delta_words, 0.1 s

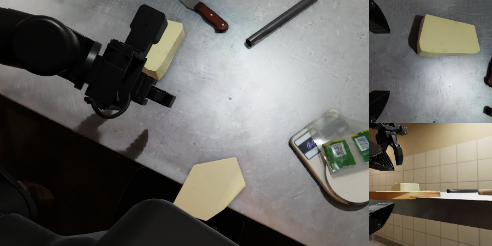R 69 756 -103, -3 -4 100, -1 100 4, 53. L -82 650 224, 13 96 24, 88 0 -47, 90. Camera 778, 0 98 22, 100 0 0

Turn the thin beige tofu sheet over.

R right 8 down 10 near 4 tipnear 2 close 1 L right 0 close 1
